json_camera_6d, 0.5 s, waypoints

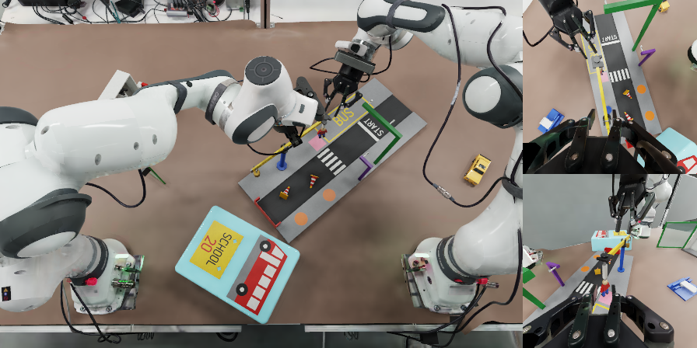R 232 -210 1028, -42 88 22, -87 -46 17, 30. L 89 -113 914, 26 22 94, 42 85 -32, 36. Camera 1045, -1 -34 -94
{"right": {"position": [0.232, -0.210, 1.028], "rotation": [-0.248, 0.117, -0.962, -0.872, -0.460, 0.169], "gripper": 0.030}, "left": {"position": [0.089, -0.113, 0.914], "rotation": [0.870, -0.476, -0.128, 0.419, 0.851, -0.315], "gripper": 0.036}}

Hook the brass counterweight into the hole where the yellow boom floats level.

{"right": {"position": [0.231, -0.210, 1.028], "rotation": [-0.251, 0.115, -0.961, -0.871, -0.460, 0.172], "gripper": 0.030}, "left": {"position": [0.052, -0.102, 0.903], "rotation": [0.926, -0.233, -0.298, 0.104, 0.915, -0.390], "gripper": 0.036}}
